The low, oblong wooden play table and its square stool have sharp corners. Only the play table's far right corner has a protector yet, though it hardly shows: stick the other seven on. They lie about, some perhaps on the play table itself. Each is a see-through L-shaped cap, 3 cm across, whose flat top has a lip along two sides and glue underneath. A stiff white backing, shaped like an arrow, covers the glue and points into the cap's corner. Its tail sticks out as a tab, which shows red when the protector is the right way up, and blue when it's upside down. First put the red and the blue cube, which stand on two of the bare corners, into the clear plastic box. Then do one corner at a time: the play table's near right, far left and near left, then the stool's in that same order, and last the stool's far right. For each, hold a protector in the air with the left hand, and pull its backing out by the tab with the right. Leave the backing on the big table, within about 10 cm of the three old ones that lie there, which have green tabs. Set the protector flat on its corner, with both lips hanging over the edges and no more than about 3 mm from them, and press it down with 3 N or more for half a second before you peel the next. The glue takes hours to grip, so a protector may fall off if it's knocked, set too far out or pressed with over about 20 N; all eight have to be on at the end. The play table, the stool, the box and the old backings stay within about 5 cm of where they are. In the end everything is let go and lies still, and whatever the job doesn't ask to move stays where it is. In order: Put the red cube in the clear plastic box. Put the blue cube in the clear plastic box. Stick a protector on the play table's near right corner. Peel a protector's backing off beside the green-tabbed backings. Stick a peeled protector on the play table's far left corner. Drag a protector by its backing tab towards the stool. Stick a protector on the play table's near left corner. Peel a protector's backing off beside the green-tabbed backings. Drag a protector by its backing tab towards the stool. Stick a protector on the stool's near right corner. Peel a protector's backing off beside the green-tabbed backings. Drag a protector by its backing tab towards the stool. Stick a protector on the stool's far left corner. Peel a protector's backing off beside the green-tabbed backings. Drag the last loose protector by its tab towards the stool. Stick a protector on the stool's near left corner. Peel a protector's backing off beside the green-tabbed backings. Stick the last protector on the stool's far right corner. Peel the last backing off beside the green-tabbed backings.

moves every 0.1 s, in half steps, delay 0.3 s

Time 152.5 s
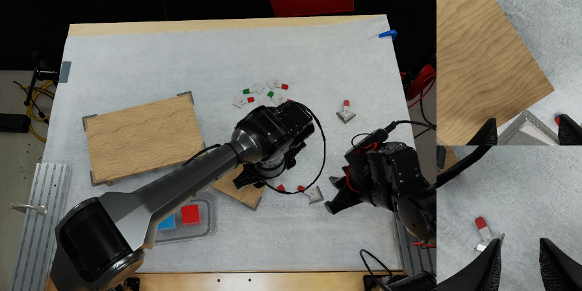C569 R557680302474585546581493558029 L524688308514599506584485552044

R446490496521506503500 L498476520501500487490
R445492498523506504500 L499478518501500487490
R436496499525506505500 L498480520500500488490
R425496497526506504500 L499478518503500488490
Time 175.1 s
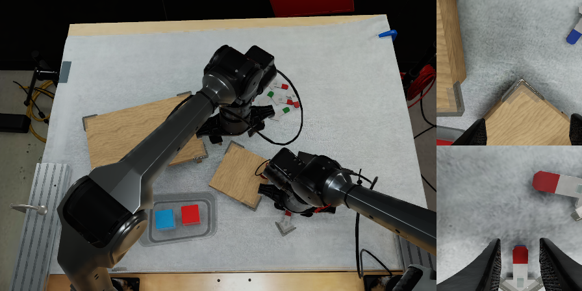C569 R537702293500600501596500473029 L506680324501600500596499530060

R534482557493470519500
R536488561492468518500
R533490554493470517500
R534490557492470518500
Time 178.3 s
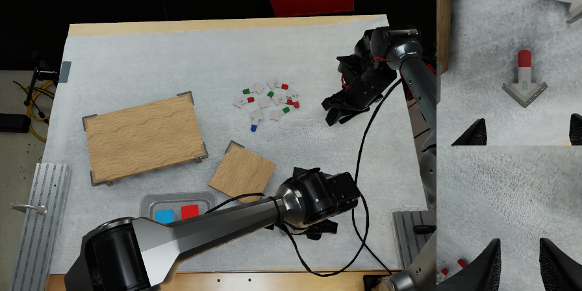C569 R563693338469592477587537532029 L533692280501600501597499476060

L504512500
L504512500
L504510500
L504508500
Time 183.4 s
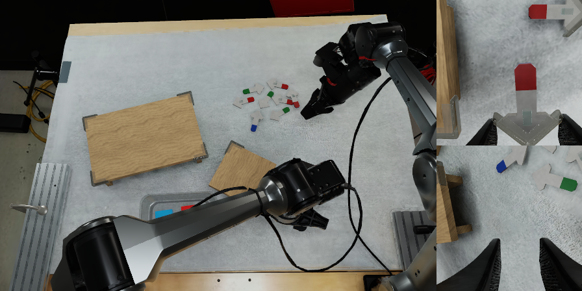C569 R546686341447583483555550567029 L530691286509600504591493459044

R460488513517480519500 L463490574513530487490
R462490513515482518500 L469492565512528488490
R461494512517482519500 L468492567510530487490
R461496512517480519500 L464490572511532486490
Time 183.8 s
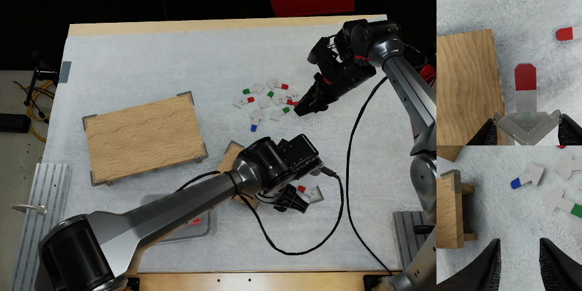C569 R541683342441579484544548576029 L523689297514599508583492445044

R462496513516482516500 L467490564510530487490
R461496512516482516500 L466490566513530487490
R461496512517482519500 L463490571513530487490
R463496511515482518500 L470490563511530486490
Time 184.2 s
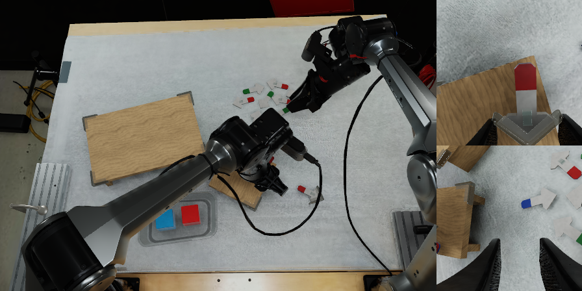C569 R536680343435575485532545584029 L517689308522597510572490432044

R462496510515482518500 L469488565511530486490
R459496511517482519500 L464488572513532487490
R462498510515482518500 L470490566512528488490
R457498510518480520500 L471492569512530488490
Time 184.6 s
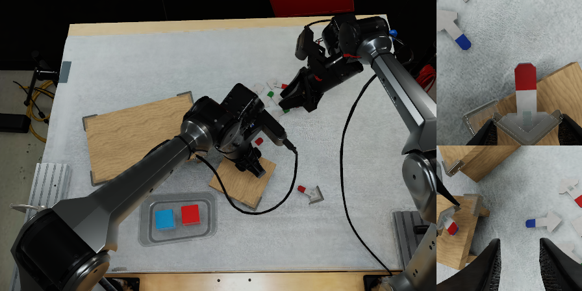C569 R531679344430570485520540589029 L511688318531595510560489421044

R453498509520478521500 L470494571510532487490
R448500506522476525500 L469494568510530487490
R446500505524474526500 L470496559507528488490
R444504504524474526500 L474498545505522491490
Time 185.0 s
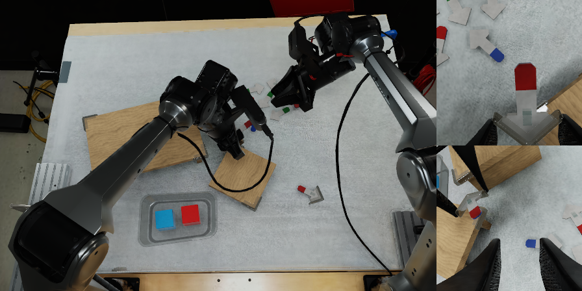C569 R526677345425564483508533594029 L505686329539592511546491412044

R445506502524476526500 L480498537502520492490
R444512500523476528500 L490500522501514494490
R448516497523478528500 L495500509499508497490
R462516498517484519500
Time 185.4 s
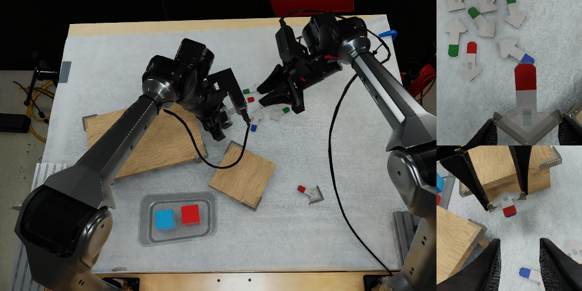C569 R519676345420557481492521597029 L500685339546588510532494406044

R468518495509488512500
R474520494503490506500
R474520494501492503500
R475518495501494503500
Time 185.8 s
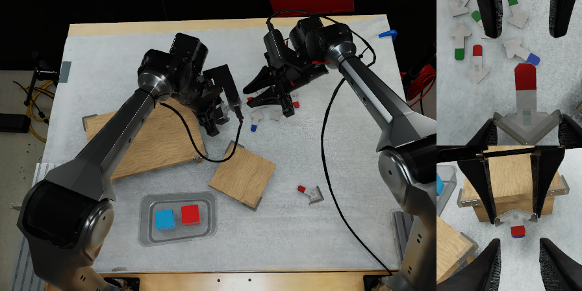C569 R512677345415549478480508598029 L499685341547588509528495404044

R477516496501494503500
R476516497501494503500
R476518497499494502500
R478516498
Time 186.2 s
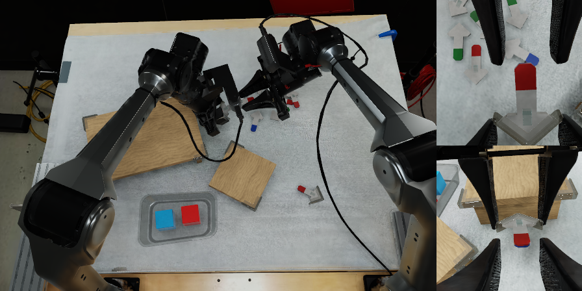C569 R509679344416548476476507597029 L499685341547588508528494404044

R482510499
R488508500
R490508501
R492508502
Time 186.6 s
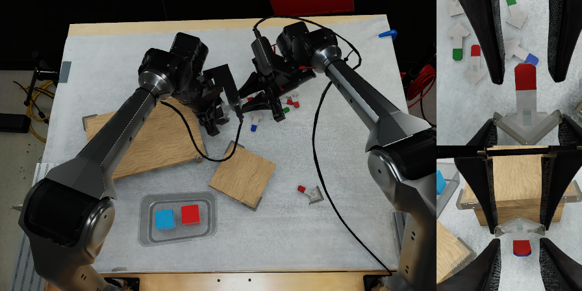C569 R507680343416548474474507596029 L499685341548588508528493404044

R492508502
R493506500
R496502500
hold
hold
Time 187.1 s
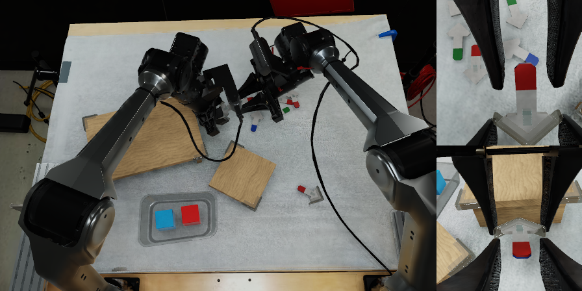C569 R506681343416548473474507596029 L499685341548588508528493404044

hold
R500500500500500500472 L502502501
R500500500500500500472
R500500500500500500486
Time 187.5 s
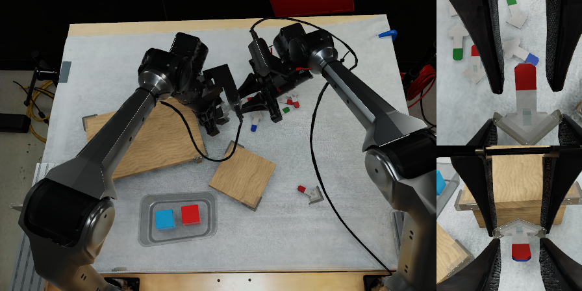C569 R506681343416547473473507596029 L499685341548588508528493404044

R500500500500500500490
R500500500500500500490
R500500500500500500490
R508496502
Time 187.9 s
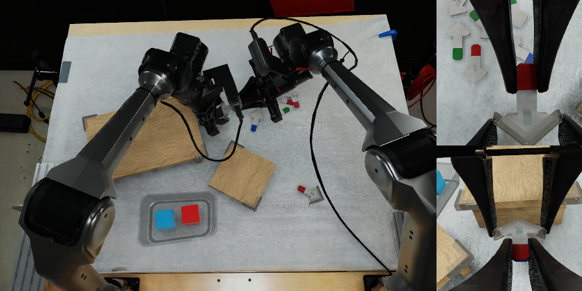C569 R506681343416547473473507596011 L499685341548588508528493404044

R516492505
R525484508
R536478510
R549472515
R560466519 L494506499
R570484516504504498490 L481504470496496514490
R574502509507506492490 L467498441493496524490
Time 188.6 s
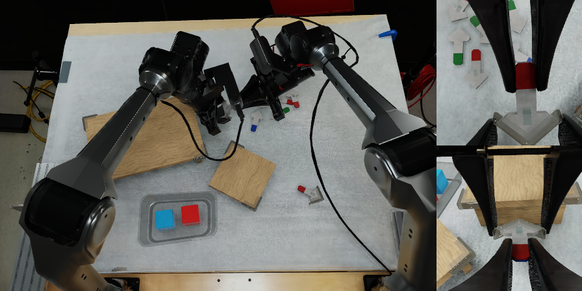C569 R508680343417548472472507596011 L500684341549587508527494404044

R564520498508504491490 L467488430494496526490
R554532488509502485490 L477478421498498527490
R549540485511500481490 L480482416499500525490
R545542487513500482490 L478488415498500527490
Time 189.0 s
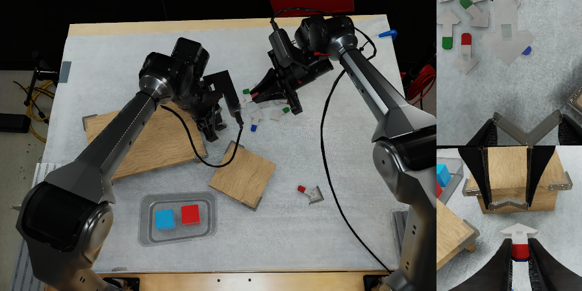C569 R517679346416548474474507596011 L497686337542591506529493404044

R541542489513502482490 L475492416498500527490
R538542490513502482490 L474492415498498527490
R535534493512502484490 L478492427498498522490
R529534494511502486490 L481492433498498522490
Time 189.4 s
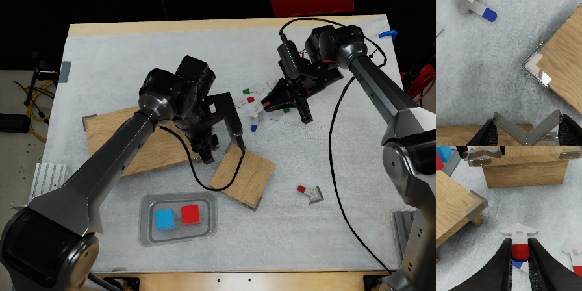C569 R523685343420555476475505597011 L493685323528596504529495404044

R526530495510502487490 L483494441498498520490
R523526497509502489490 L487494448500500516490
R520524498508502491490 L489496456500500512490
R517520499505502491490 L491496464501500510490
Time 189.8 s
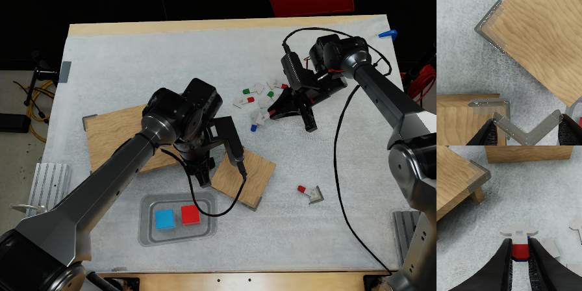C569 R527691342424562479475502597011 L489685312514599501530497405044

R516518500504502493490 L492496470501500510490
R514514499504502493490 L495496474502500508490
R513510498503502495490 L497494482
R513512498 L497498485502500504490
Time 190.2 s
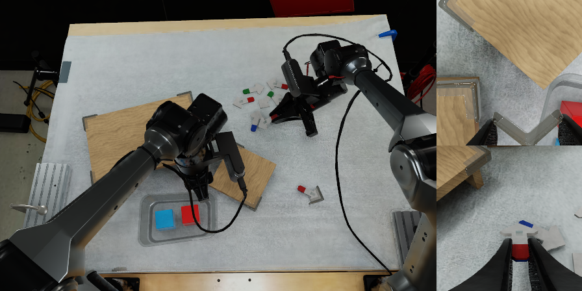C569 R529695341426564481476500597011 L487686305506600500530498405044

R512512500 L498500487502498504490
R512514500 L499504486501500505490
R512516500 L499504486
R513516498 L500500488
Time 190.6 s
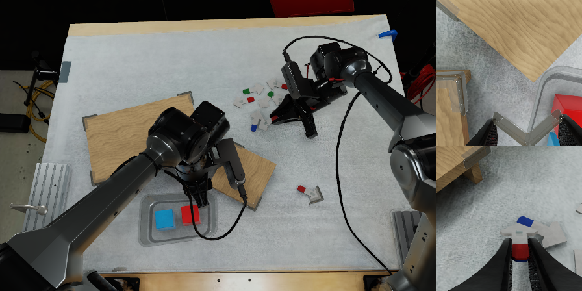C569 R529697341426565482476499597011 L485687302503600500530499405044

R511514497499500495490 L501498494
R512514495497500494490 L504494498
R512514495499502495490 L504492500
R511510497 L504492500
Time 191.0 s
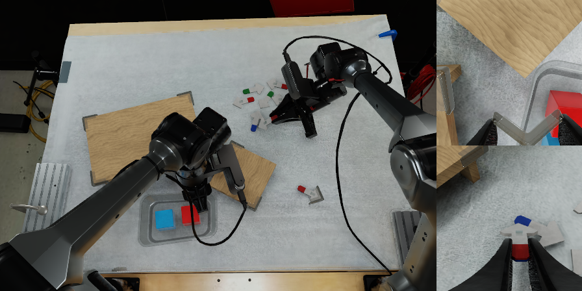C569 R529697342426565483476498597011 L485688300500600498530498405044

R511510497 L506490501
R510506499 L504492500
R507504500 L503496502
R504502498 L503498502
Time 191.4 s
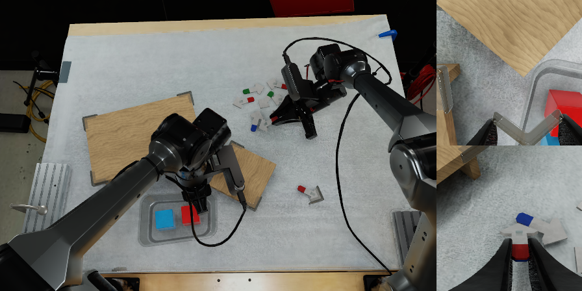C569 R529698341426566483476498597011 L485688300500600499530499405044

hold
hold
R499496502
R499496502
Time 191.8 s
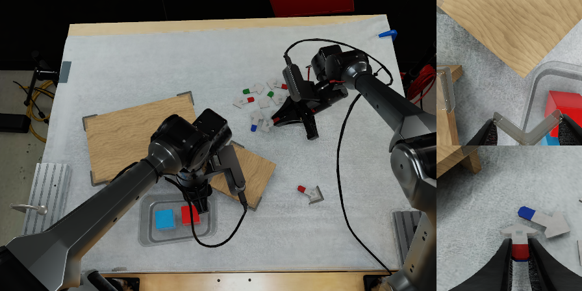C569 R530699341427567483476499597011 L485687300501600500530500405044

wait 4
R499496502500500500519 L508518502
R499498502500500500519 L518536506499502502490
R499496502500500500514 L519544507
R500494500 L519548504
R513468501498504496500 L519534504
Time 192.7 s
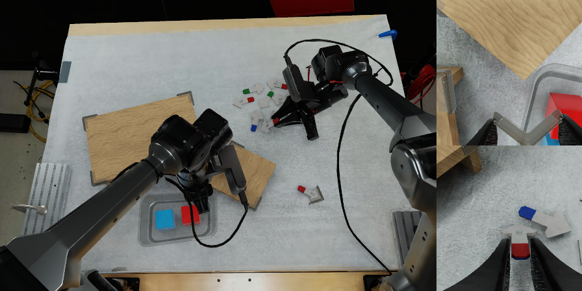C569 R530699341427567483476499597021 L486688301501600501530501405044

R527442502498510492500 L523522504
R530442501496510491500 L519514504
R540454503495516481500 L513508505
R550470502491522472500 L507506504
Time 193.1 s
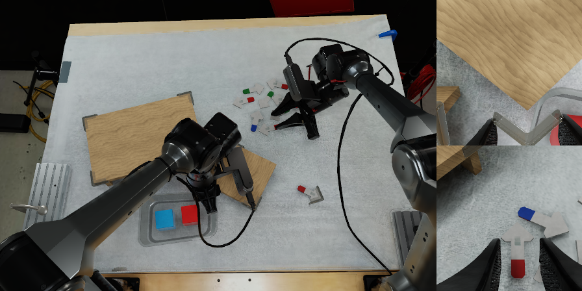C569 R531697341428567484477499597029 L489693302501600501529501404044

R560480501488528465500 L503506502
R566484499489532463500 L502504501
R566488499489534463500 L502504501
R567490498489534463500 L502504501
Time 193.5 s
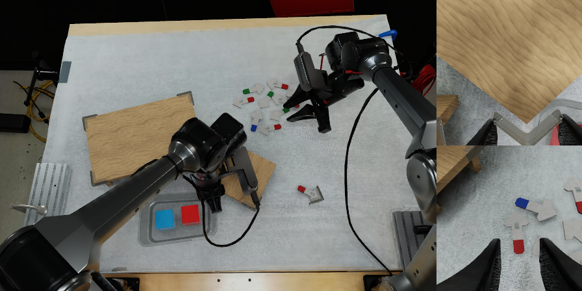C569 R538689342434575489486502599029 L491694302500600500529500404044

R568492496491534464500
R568492496491536464500
R568492496493536465500
R568492496494536464500
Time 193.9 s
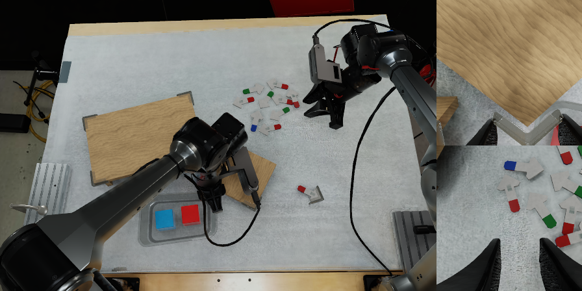C569 R548686343449586497505506600029 L491695302500600500529500404044

R566492495495536465500
R566492495495538465500
R568492496497538466500
R566492495498538468500
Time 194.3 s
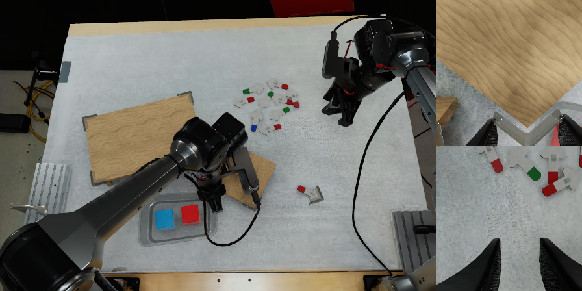C569 R558684344467594504525505597029 L492695302500600500529500404044

R548496494499526478500
R541498494500522481500
R535498495499520483500
R534498497499520483500
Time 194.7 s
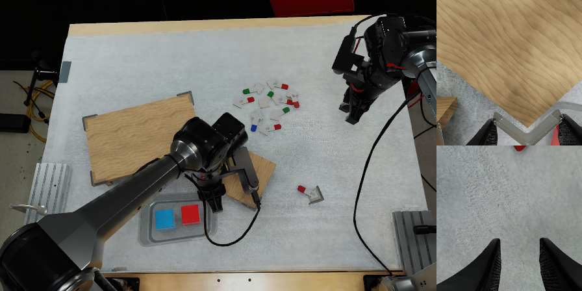C569 R568682344485598509544498590029 L492695302500600500529500404044

R530498497499518486500
R526496495500516488500
R524496495500514488500
R524498495499514490500
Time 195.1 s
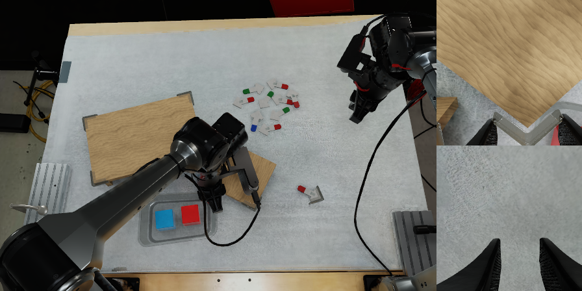C569 R573681344495599511553493585029 L492695302500600500529500404044

R524500495499512490500
R519500495499510490500
R515500495499508495500
R508502495
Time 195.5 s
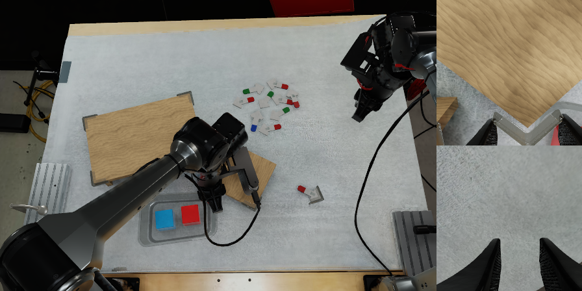C569 R577680344501599512558489581029 L492695302500600500529500404044

R506504494
R504504493
R503504495
R503502495
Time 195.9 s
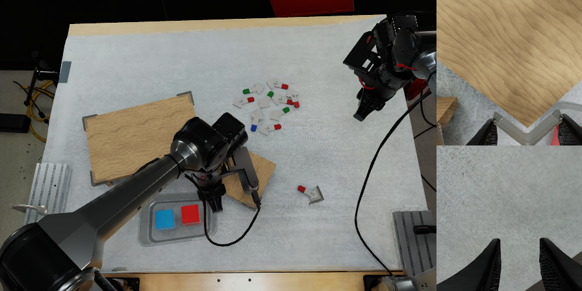C569 R578679345504599513560487579029 L492695302500600500529500404044

R502502497
hold
hold
hold
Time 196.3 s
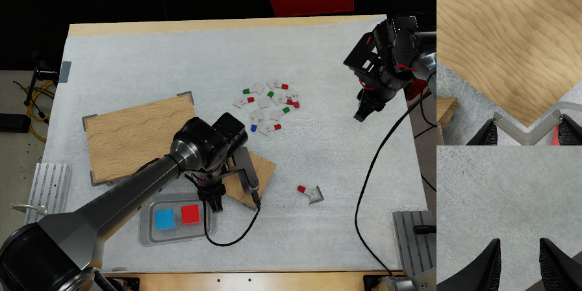C569 R578680344504599512561488578029 L492695302500600500529500404044

hold
L504500500
L511500502
L516500505
L520500505
L514500504
L509500501
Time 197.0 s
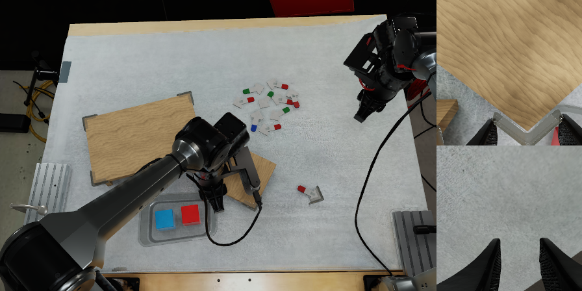C569 R579680344505599512561488578029 L493695302500600500529500404044

L508506502
L508512502
L505518499
L503522495497502501490
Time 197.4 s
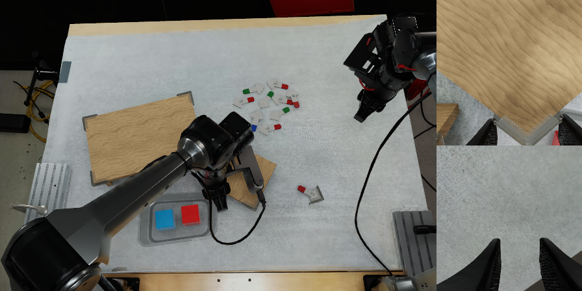C569 R579680344505599512561488578029 L494695303499600500530500405044

L501524494
L498524492494502503490
L497528489492502505490
L497528489492502505490
L497528489494502503490
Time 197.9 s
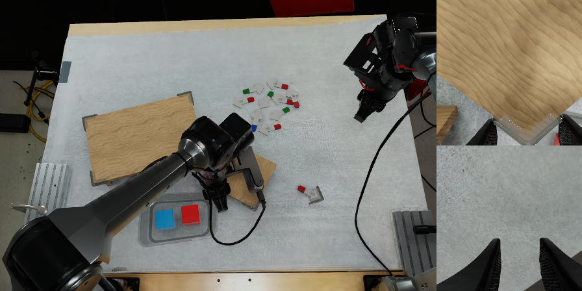C569 R579680344505599512561488578029 L494696303498600500530500405044

L497528489494502503490
L497528489494502503490
L497528489494502503490
L497528489494502503490
L497528489494502503490
L497528489494502503490
L497528489494502503490
L497528489494502503490
L497528489494502503490
L497528489494502503490
L497528489494502503490
L503510495498502499517
L508492502503502495517
L508490502502502497515
L503484499
L525460496499510497500
L547438491499520497500
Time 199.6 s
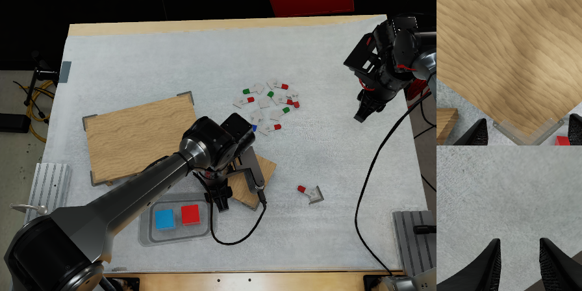C569 R579680344505599512561488578029 L494696303499600500530500404059

L570448488499530497500
L579474484498536499500
L565496485496532502500
L566506483496532502500
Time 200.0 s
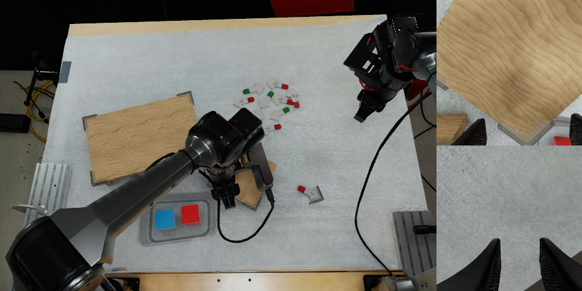C569 R579680344505599512561488578029 L500690304501600502524502403060

L569506485496534502500
L568504487497532501500
L571504486497534501500
L575504486497534501500
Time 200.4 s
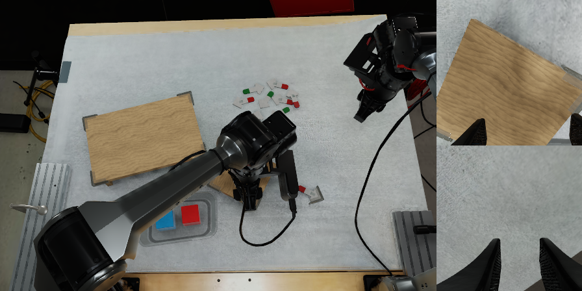C569 R579680344505599512561488578029 L512688303501600502507502400060

L576506485497534501500
L577506483496532502500
L579506484496532502500
L571504486496530502500
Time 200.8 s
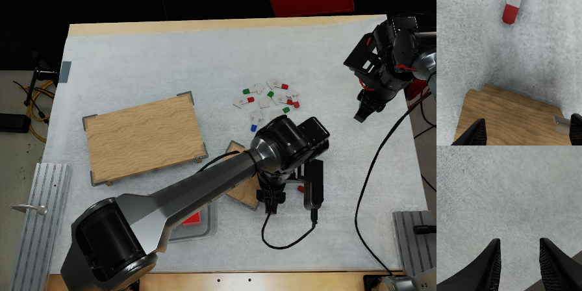C569 R579680344505599512561488578029 L526689302502600502489503401060

L566504486497528501500
L557504487497524501500
L548502489497522501500
L538504490496518502500
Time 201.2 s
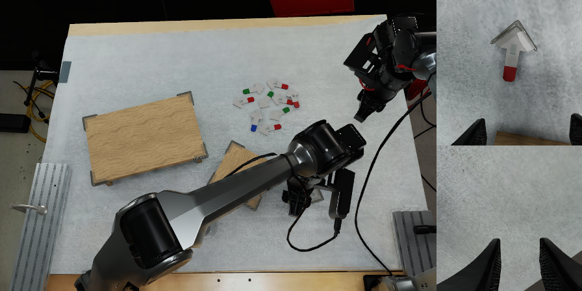C569 R579680344505599512561488578029 L539691300501600502473503404060

L529504490496514502500
L522504490496512502500
L517502491497510501500
L511500493497508501500
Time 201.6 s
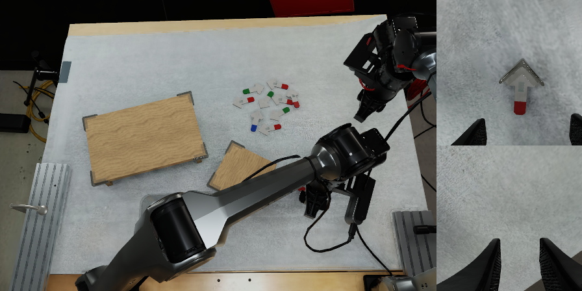C569 R579680344505599512561488578029 L548692300502600502463503407060

L509502493497508501500
L507506492497508501500
L507510492496508502500
L509512493496508502500
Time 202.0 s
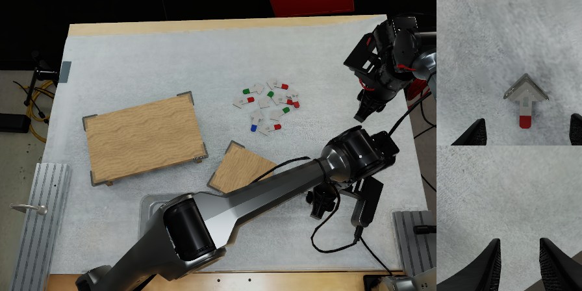C569 R579680344505599512561488578029 L552693299502600502459503409060

L506506494497506501500
L499502495
L497498494
L496496495
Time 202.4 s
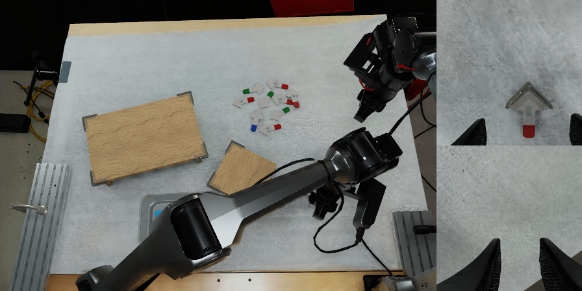C569 R579680344505599512561488578029 L553695299501600502457502410060

L496496495
L496496495
L498496496
L498496496
L499496497
L499496497
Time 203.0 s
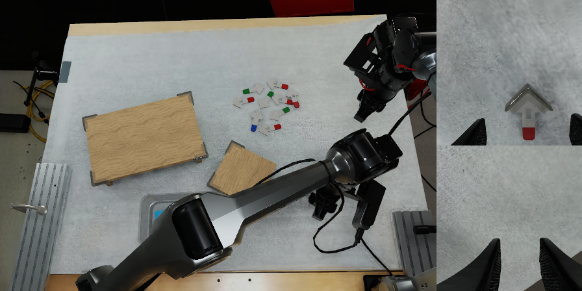C569 R579680344505599512561488578029 L553696299501600502455502410060

L500496500
L500496500
hold
hold
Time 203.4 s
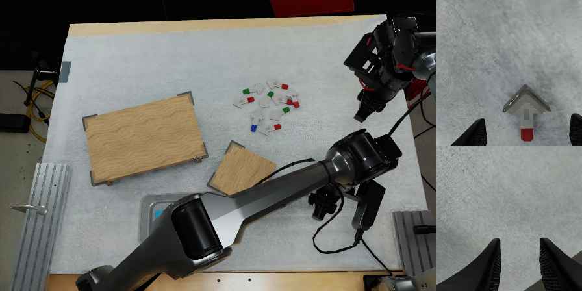C569 R579680344505599512561488578029 L553696298501600501455501411060

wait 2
L501516498
L501530498500502500500
L503540499
L505540499
L507534500
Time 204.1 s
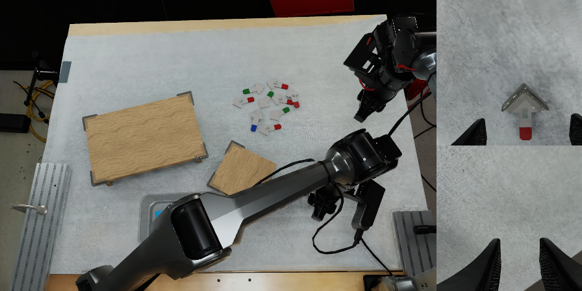C569 R579680344505599512561488578029 L553696298500600501455501411060

L507532500
L504532500
L503536499
L503536499
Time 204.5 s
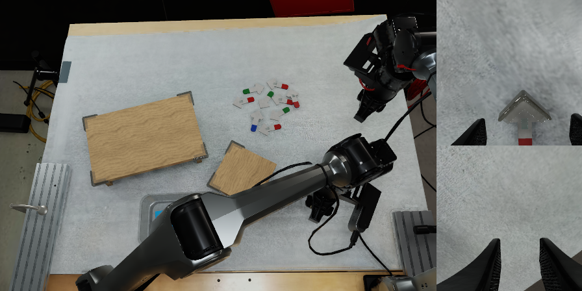C569 R579680344505599512561488578029 L553700298501600501455501411060

L503534499
L503532499
L503528499
L503524499
